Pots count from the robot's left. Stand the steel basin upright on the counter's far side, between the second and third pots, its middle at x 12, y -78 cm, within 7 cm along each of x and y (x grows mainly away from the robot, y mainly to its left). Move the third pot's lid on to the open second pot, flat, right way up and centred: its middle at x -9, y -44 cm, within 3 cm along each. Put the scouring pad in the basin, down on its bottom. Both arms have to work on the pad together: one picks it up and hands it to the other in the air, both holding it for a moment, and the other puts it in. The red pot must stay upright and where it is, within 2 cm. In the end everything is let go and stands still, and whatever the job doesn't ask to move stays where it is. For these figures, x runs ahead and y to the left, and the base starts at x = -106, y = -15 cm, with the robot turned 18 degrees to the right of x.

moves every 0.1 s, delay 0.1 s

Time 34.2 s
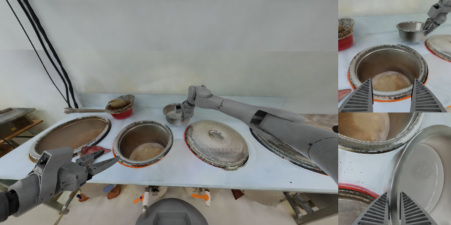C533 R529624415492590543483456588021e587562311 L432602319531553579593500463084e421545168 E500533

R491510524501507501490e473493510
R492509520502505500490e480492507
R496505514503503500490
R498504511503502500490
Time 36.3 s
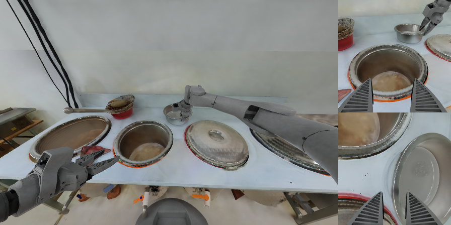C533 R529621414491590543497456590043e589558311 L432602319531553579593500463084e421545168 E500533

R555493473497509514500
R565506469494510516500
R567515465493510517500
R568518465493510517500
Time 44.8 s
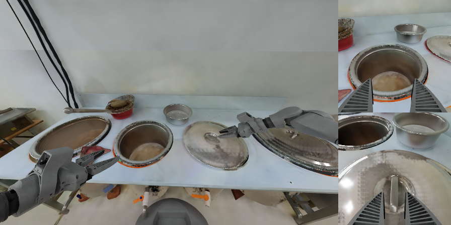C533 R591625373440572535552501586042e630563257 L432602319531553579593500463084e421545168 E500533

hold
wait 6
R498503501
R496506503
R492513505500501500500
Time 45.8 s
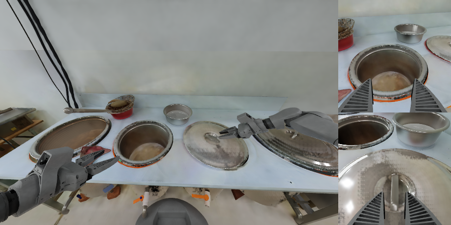C533 R591627373440572535551501586042e629565258 L432602319531553579593500463084e421545168 E500533

R489517509
R485521509500501500500e488522507
R482520512e486523509
R481518510
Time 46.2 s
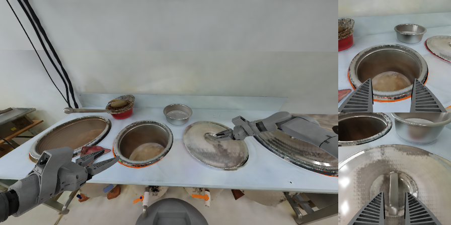C533 R587635376441572536553501585042e626570260 L432602319531553579593500463084e421545168 E500533

R484514510500501501500
R490509508
R493507506
R496505504500500500460
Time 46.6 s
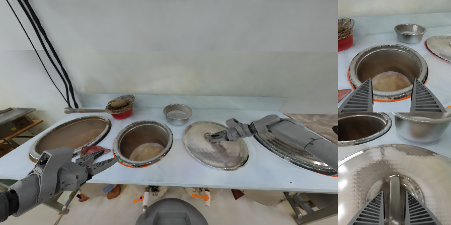C533 R582640379441572536553501585042e623575262 L432602319531553579593500463084e421545168 E500533

R497502503500500500460
R499501501500500500478
R500501500500500500479
R500501500500500500479
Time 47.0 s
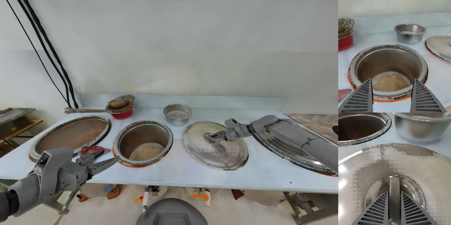C533 R582640379441572536553501585022e622575263 L432602319531553579593500463084e421545168 E500533

hold
R500498500
R499496500
R499487499
R498479499
R491471494
R484471487
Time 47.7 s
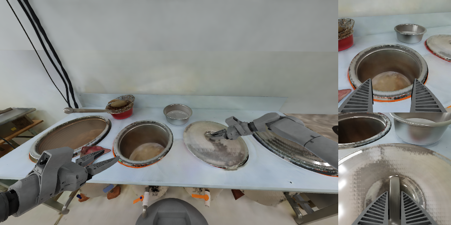C533 R580633379441572536554502584022e624573262 L432602319531553579593500463084e421545168 E500533

R472478478500497500490
R463487471499496499490
R453493469499496500490
R449498470500496500490e494515488
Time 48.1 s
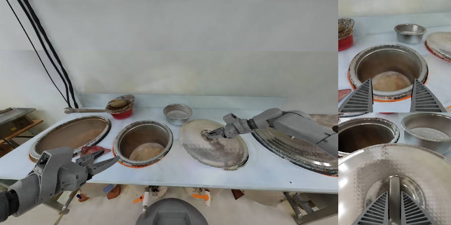C533 R569626372440572535551501586022e627570258 L432602319531553579593500463084e421545168 E500533

R445501472500496500490e489522494
R440501476499497501490
R440499482500497501490
R440495487501497501490
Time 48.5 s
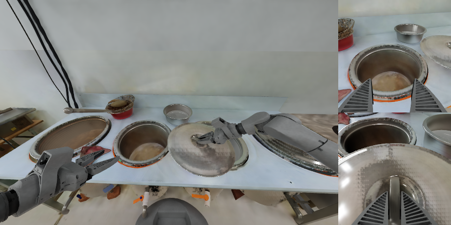C533 R545628360439573531548502588022e622577257 L432602319531553579593500463084e421545168 E500533

R440492493501497501490
R438491496501497501490
R438488503502497501490
R438488507503497501490
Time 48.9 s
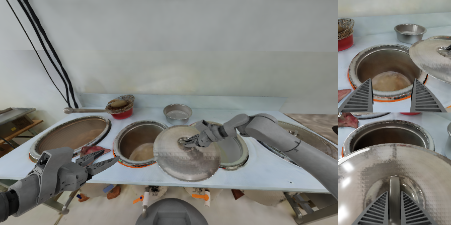C533 R525629357438573528545503589022e615583264 L432602319531553579593500463084e421545168 E500533

R440488512503497501490
R439488513503497501490
R441489517502498501490
R440489520502498502490
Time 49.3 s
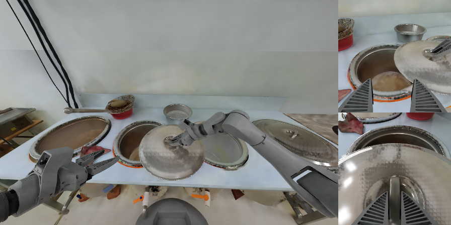C533 R502629359438573527542502591022e600590278 L432602319531553579593500463084e421545168 E500533

R441490524502497502490e461494538
R442491526502497501490e462489537
R446489531502497501490
R445490533502497502490
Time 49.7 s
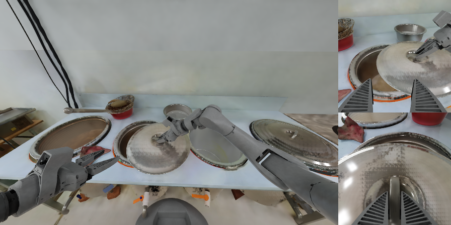C533 R478630369437574524538502592022e582588292 L432602319531553579593500463084e421545168 E500533

R449494531502497502490
R452495530502497502490
R457498528502497501490
R460499525501497501490
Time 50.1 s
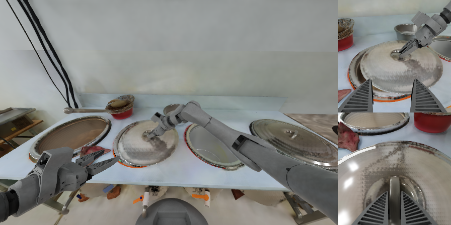C533 R462632379436573523535502593022e569584301 L432602319531553579593500463084e421545168 E500533

R468501519501497502490
R475503516502498502490
R484506509
R490507504
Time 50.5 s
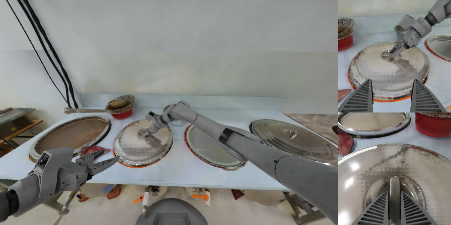C533 R452636386435573522533502594022e560580304 L432602319531553579593500463084e421545168 E500533

R494505502
R496504500
R496502499500499501522
R496500499500499501522
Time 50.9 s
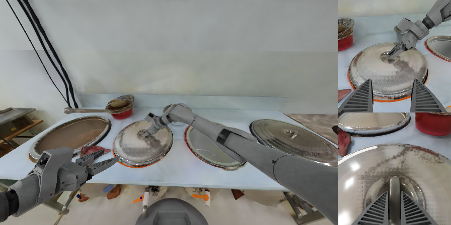C533 R451639386435573522533501594023e558580304 L432602319531553579593500463084e421545168 E500533

R497498500500499501521
hold
hold
R499499499
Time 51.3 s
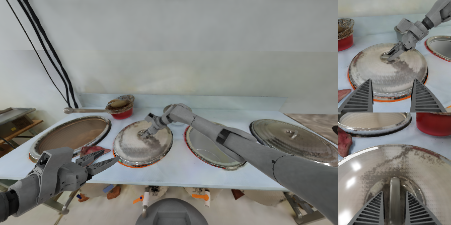C533 R451639387434572521532502595043e558580304 L432602319531553579593500463084e421545168 E500533

R499499499
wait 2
R502496499
R505493498
R514486495
R521480493
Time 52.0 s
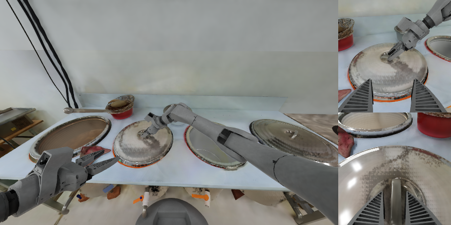C533 R451636386434572521531501595043e560580304 L432602319531553579593500463084e421545168 E500533

R528474488
R533471483
R533472481
R531476481
